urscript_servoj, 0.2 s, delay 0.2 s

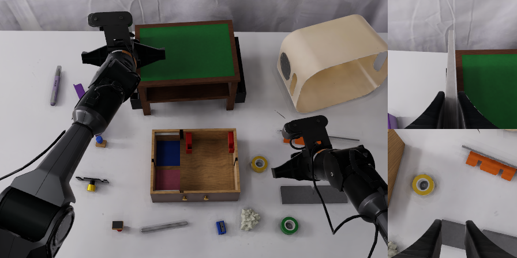R joints 6 87 -55 2 40 -2, 335 -211 137, 40 11 -91, 24 -97 -1, 22. L joints -23 115 -103 34 37 -45, 558 161 236, 79 7 -61, 8 -100 -1, 11. Camera -9 8 972, 45 1 -89, 2 -100 0
servoj([0.1031, 1.5229, -0.9608, 0.0349, 0.6922, -0.0306]) # right
rq_move(199) # right
servoj([-0.4069, 2.0106, -1.7941, 0.5851, 0.6449, -0.7867]) # left
rq_move(226) # left

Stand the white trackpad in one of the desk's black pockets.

servoj([-0.4206, 1.9818, -1.6709, 0.7231, 0.5624, -0.9494]) # left
rq_move(255) # left
